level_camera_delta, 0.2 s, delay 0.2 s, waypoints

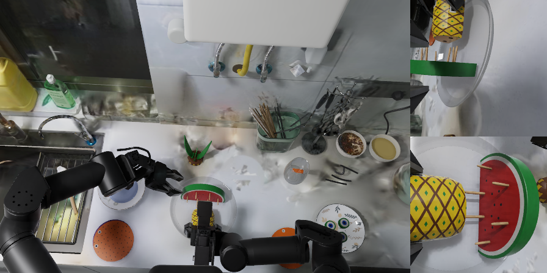R 19 1215 260, 1 87 49, 100 2 -4, 82. L -67 1154 389, 76 64 -14, 3 18 98, 49. Camera 1252, 2 89 45, 100 -2 0

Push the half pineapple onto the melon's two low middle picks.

R501508504500500500459 L500501501503502501499
